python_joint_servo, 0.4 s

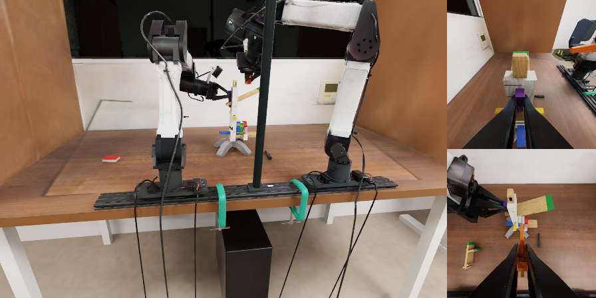R joints 62 86 94 -73 38 52, 247 -15 314, 70 1 -72, 1 -100 0, 13. L joints -8 104 79 -37 73 61, 368 40 243, 2 -97 -25, -100 -2 0, 11. Camera -597 174 378, 93 -11 -36, -12 -99 0
right.servo_j([1.087, 1.502, 1.648, -1.280, 0.669, 0.912])
right.gripper.move(0.013)
left.servo_j([-0.133, 1.824, 1.384, -0.641, 1.282, 1.069])
left.gripper.move(0.011)

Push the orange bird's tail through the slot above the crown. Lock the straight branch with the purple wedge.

right.gripper.move(0.000)
left.servo_j([-0.130, 1.866, 1.331, -0.579, 1.237, 1.024])
left.gripper.move(0.007)
